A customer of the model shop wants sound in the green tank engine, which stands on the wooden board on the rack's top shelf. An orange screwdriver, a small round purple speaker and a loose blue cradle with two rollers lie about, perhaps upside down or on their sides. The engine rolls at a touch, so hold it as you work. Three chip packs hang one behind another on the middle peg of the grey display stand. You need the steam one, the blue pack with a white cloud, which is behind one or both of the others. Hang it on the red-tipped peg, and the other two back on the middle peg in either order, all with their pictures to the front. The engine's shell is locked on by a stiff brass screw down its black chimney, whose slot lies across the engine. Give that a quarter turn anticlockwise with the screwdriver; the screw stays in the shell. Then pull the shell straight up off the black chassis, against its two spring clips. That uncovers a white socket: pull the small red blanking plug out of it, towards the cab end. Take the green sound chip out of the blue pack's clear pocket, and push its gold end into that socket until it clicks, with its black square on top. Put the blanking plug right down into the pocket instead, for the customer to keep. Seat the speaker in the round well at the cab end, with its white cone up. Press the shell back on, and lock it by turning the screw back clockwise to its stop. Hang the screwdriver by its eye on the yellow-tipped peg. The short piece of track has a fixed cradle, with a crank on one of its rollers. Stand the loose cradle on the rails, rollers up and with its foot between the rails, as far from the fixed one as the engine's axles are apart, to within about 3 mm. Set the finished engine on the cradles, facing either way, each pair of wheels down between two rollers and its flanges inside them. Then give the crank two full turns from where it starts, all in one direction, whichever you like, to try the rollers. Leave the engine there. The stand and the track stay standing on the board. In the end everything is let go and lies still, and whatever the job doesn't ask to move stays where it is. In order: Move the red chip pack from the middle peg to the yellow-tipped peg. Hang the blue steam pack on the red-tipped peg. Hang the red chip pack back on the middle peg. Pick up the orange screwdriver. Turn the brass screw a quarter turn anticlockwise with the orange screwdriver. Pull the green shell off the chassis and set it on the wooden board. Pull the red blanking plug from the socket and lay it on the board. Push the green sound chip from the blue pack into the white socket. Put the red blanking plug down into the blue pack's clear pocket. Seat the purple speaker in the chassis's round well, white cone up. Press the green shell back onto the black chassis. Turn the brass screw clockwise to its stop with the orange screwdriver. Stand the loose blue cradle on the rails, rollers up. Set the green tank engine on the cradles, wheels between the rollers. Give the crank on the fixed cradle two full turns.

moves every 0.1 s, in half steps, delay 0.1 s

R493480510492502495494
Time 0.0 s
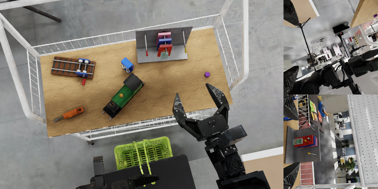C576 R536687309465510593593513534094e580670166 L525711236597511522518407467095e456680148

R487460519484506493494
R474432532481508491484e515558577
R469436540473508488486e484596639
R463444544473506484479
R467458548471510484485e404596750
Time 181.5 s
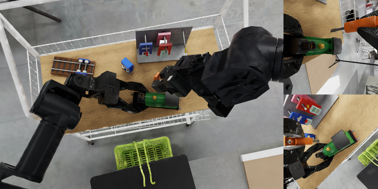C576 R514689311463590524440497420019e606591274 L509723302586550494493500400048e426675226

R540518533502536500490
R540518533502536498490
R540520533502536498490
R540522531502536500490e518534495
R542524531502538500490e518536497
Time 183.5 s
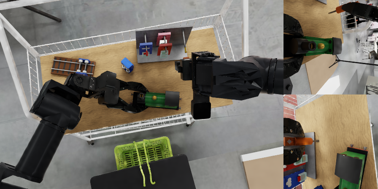C576 R537707330494590543400497491018e611606274 L509723302586550494493500400048e426675226

R503496510
R503496508
R503494508
R503494508
R501496508
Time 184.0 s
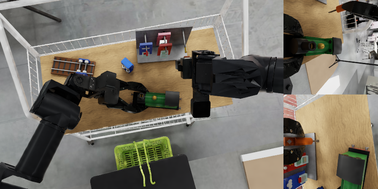C576 R537707331494590543400498492018e611606274 L509723302586550494493500400048e426675226

R502496506
R502498504
hold
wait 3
R499500508504500500490
R499502516506500502490
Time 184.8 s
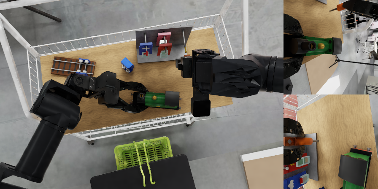C576 R537706332495589545400498492018e611606275 L509723302586550494493500400048e426675226

R499504516
R501504518
R499504520
R499502518
R499500512
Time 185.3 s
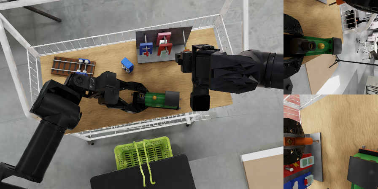C576 R537707337494588546400497492018e609606275 L509723302586550494493500400048e426675226

R497502510
R497506512
R497506512
R499506512
R498504506
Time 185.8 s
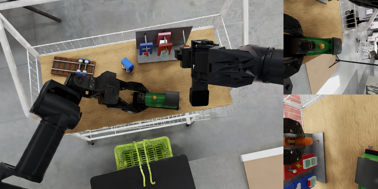C576 R537707340494588546400497492018e608606277 L509723302586550494493500400048e426675226

hold
R498502498
hold
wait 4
R500500498500500500518 L500500500500500500518
R500500500500500500518 L500500502500500500518
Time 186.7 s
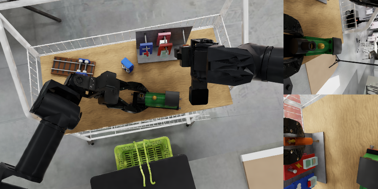C576 R536707341494588546400497492019e607606277 L509723302586551494493500400048e426675225

R500500500500500500516 L500498500500500498516
R500500500500500500508 L502494500500500498508
L502494500
L502494502
L502496502
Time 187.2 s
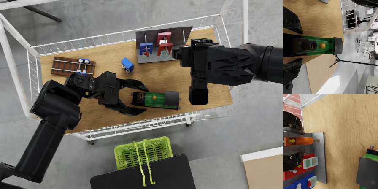C576 R536707341494588546400497492035e607606277 L509724302586551493493499400064e426675225

hold
R503476486 L484476503
R504452474 L470456504
R500434468 L449428508
R501430464 L443410508
R500456478 L454412505504492498500
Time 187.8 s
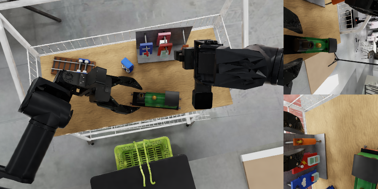C576 R537698335494589546400498492035e611604274 L502713302586550493493498400064e421673224

R496484496 L470424496504484496500
L483448489502486494500
L488464493505478492500
L488472499503466490500
L488484503503462488494
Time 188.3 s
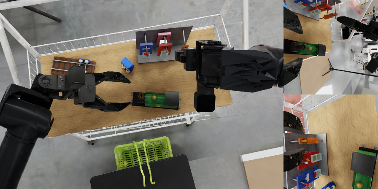C576 R537694334494588546400497492035e613603271 L495697302588546509510502400064e412673215

L485494513505462488494
L482508521503464488493
L482516531503464490500
L481530541503462488495
L481538547503464488500
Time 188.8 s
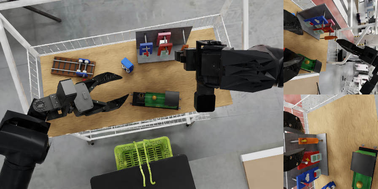C576 R537694334494588546400497492035e613603271 L490697309584536541543503410057e414679200

L479550549501468490500
L481548547501474492500e547524487
L485542539500478494500
L488530527500484496500
L490526521500490496500
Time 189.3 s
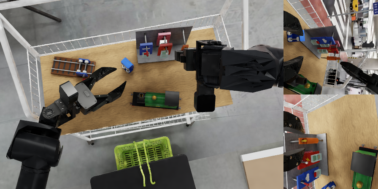C576 R537694334494588546400497492035e613603271 L486707321574529561564501423055e424685195

L491524519500492498500
L493522518500492498500
L497516516500494498500
L495516512
L495512512500496500500
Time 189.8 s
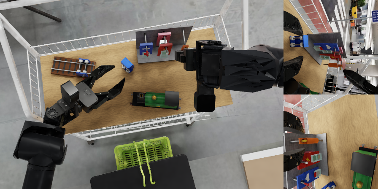C576 R537694334494588546400497492035e613603271 L484712325571527566568500427055e428686196

L497510512500494500500
L497510512
L497510510500496498500e494496506
L498506506
L500506500
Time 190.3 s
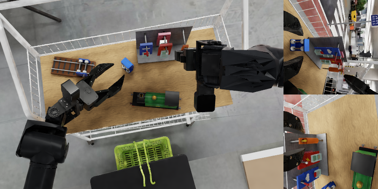C576 R537694334494588546400497492035e613603271 L484714327568526568571499429055e429686197

hold
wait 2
L509508515
L518510525
L522508526
L513504517
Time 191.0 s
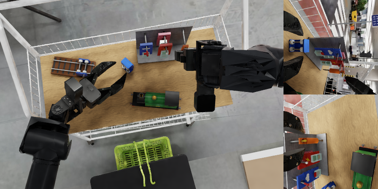C576 R537694334494588546400497492035e613603271 L486715330568526568571499430055e429686200

L509506513
L511506513e493494516
L513504511e491494515
L511504509
L511506511
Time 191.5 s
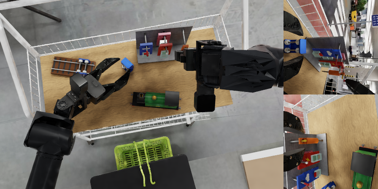C576 R537694334494588546400497492035e613603271 L489717334568526568571499430055e430686204

L511504511
L509504509
L506502506500500502460e491496507
L504500502500500502460e490496505
L500500500500500500460
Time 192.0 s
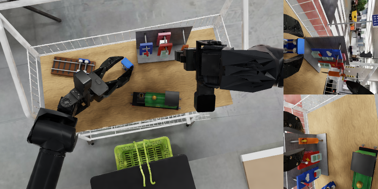C576 R537694334494588546400497492035e613603271 L490717336568526568571499430042e430685207

L500500500500500500462
L500500500500500500462
L500500500500500500462
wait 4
R513504487496506504500 L500476500
R526506474491512509500 L500450500
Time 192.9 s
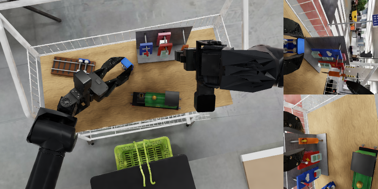C576 R538694333494589546400497493035e614603270 L490717335568527568571499430038e429685207

R537512458485520515505 L502430502507510509490
R542514451481524519505 L502432502511518517490
R538514451481526521506 L502446506512524523490
R531512454481526521500 L506460504514526525490
R525512458481526521505 L502472504514526525490
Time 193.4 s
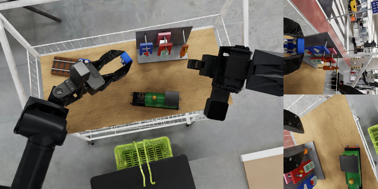C576 R547698322488593533403482514041e625609259 L491704335573532560560512421038e422680212

R523514461481528519500 L498478504512526525490
R517514463479528519506 L490482503512526525490
R512516465479526521505 L488484503514526525490
R512516469481526521506 L486488503512526525490
R512516471481528521500 L486488501512526525490
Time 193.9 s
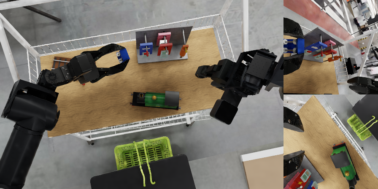C576 R552701313477595520414470542047e632615249 L490700335578543546534533412038e416672221

R506516472481528519505 L482488503514526525490
R504516474479528519500 L480492503512526527490
R500516474479526521505 L480496503512526527490
R500516478481526519500 L480492503512526525490
R495516480481528519506 L478496500512524525490
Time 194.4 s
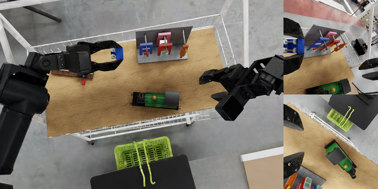C576 R552705305461592508436467569054e635620241 L485698335575558531499548412038e413663231

R491516479479528521505 L478496500512526525490
R489518481479526519506 L476500498512526525490
R487518485481528519500 L474500502512524525490
R481516485481528519505 L474500500512526525490
R481518485479526519500e500494504 L474500500512526525490
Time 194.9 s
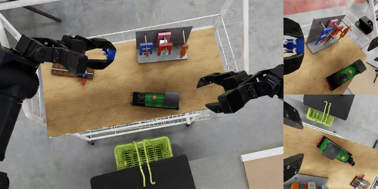C576 R548708301447585504460471587061e636621238 L479698334568570522471554421038e413655238

R475516488479526519505e497492512 L470504500512526525490
R472518492479526519500 L470506498512526525490
R466516494479526519500 L468506500512526525490
R464518493479526519500 L468506500512526525490
R456518499481526519500 L466510498512524525490
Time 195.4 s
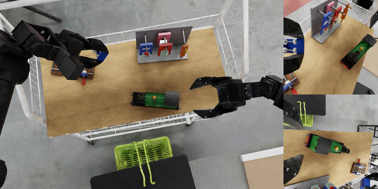C576 R538711299431573504490486598066e634620242 L470700333554583515438551440038e415646245

R450520502479526517500 L464512497512524525490
R452518503481520515500 L462512497512526525490
R458516501485518513500 L462510497512526525490
R480512499491510507500 L462512497510526525490
R496506496 L460516497510526525490
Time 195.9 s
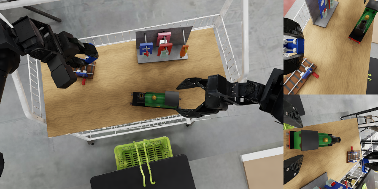C576 R528714300424564507509499600066e631620250 L461704331539591514418541460038e416640249

L458516497512526525490
L456518497512526525490
L452520495512526525490
L450522495512526525490
L446526492512526525490
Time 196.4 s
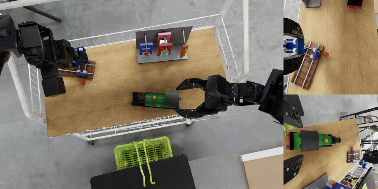C576 R528714300423564507509500600066e630620251 L448710330519597518403521488038e415635250

L448528492512524523490
L468518494507516515490
L474518492505514512490
L472518496507514513490
L470518494505512512490
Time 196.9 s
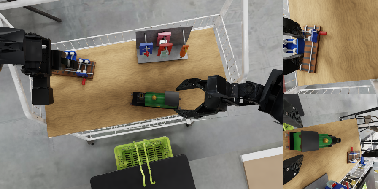C576 R528714300423564507509500600066e630620251 L439715329508597523400508504038e411635248

L480514495503510508490
L490514495502506504490
L492516497502504504490
L496518498e494494498
L498516498e494494498
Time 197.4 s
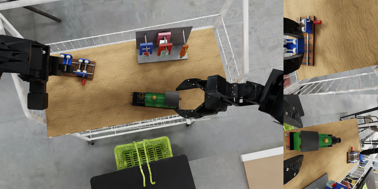C576 R528714300423564507509500600066e630620251 L435719328504597525401502510038e409636246

L494512500500502502490
L496512502502502502490
L498508502
L502504500
hold
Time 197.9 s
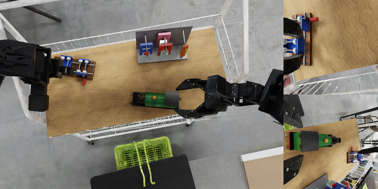C576 R528714300423564507509500600066e630620251 L434722327503597525401500512038e409636245

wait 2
L500506502
L498512504
L498514504500498502490
L500512502
L500510500
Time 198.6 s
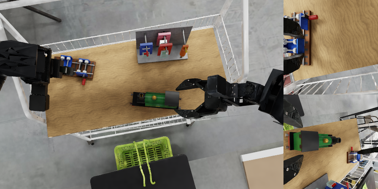C576 R528714300423564507509500600066e630620251 L434724328503597526401500511038e409636245

L500510500
L500510500
L502506500
hold
hold
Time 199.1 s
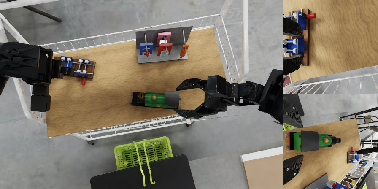C576 R528714300423564507509500600066e630620251 L433726328502597526401500511038e410637245

hold
L502500500500500500514
L500500500500500500509
L500500500500500500507
hold
hold
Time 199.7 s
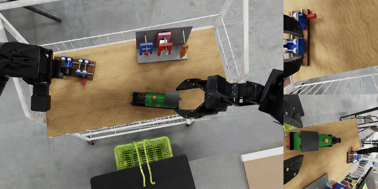C576 R528714300423564507509500600066e630620251 L434726328502597526401500511045e409637245

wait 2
L500478496
L499456492
L499438492
L497432492
L498458496
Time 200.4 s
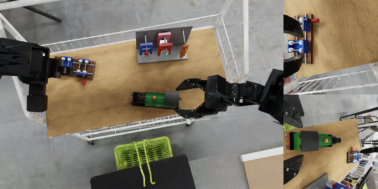C576 R528714300423564507509500600066e630620251 L434716326502597525401500511045e407635244

L498484502
hold
hold
R488512501500498500500
R476522500500496500500
R474526498498496500500
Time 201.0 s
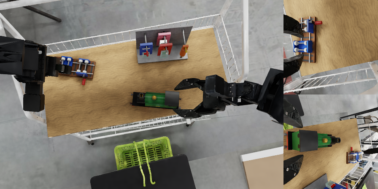C576 R526715300423564506508500600066e629620253 L434714326503597526401500511045e406634244

R480526499
R484522501500498498500
R490514501
R490510501
R490510501
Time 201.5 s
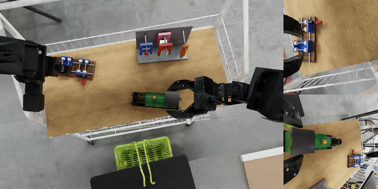C576 R521720300423564504506500600066e624621261 L433714326502597526401500511045e406633244

R490510499
R490510501
R490510501
R492506501
R498502502500500500460
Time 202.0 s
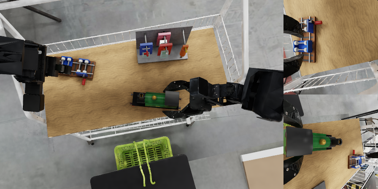C576 R518723300423564504506500600066e622621264 L433714326502597526401500511045e406633244

R500500502500500502460
R500500500500500500460
R502502500500500500460
R502502500500500500460
R500502500500500500460
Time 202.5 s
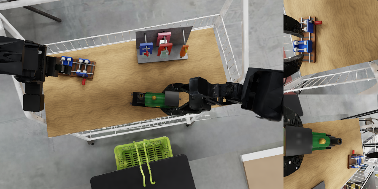C576 R518723301423564504506500600048e621622264 L433714326502597526401500511045e406633244

hold
hold
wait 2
R500476500 L524500498
R498450502 L550498496498500500500
R467442514 L569500483492500497491
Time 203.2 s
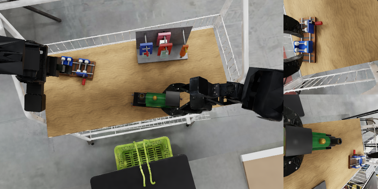C576 R519721300424565504506501600048e621621264 L436713326502597526401499510045e406634244

R436446526 L566498471488500499491
R430452527504500504490 L561500466488500501492
R432462527 L519500459490500499490
R430468529 L477500450490498499492
R428470531 L447500448488496501494
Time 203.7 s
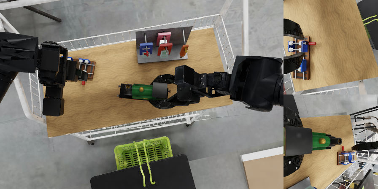C576 R506713306424564505507501600048e617618270 L446712318502599517400500510034e409635246

R456478521e479504519 L474500468492500499500
R456480521502502502490e479508519 L475500482
R442482528 L467498480498500500500
R424472533 L456500477
R454478521 L477500486
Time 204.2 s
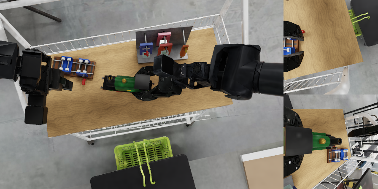C576 R492710312424565506508501600048e607618278 L436712310501599512400500509030e403634241

R458484523 L494500496
R442484528500502502490 L504502500e500488504
R424476533 Le500488504
R454480523
R456486525502502502490e473512512
